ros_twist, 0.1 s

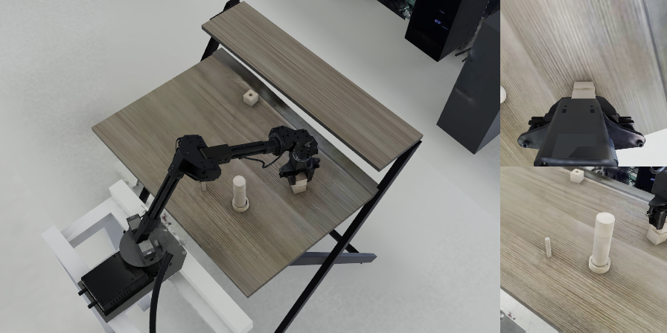R 396 -89 55, 0 -2 -100, 92 -40 1, 29. Camera -183 -590 1283, 35 41 -84, 76 -65 -1

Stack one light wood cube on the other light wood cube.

twist: {linear: {x: 0.000, y: 0.001, z: -0.014}, angular: {x: 0.00, y: 0.00, z: 0.00}}
gripper: {position: 0.000}
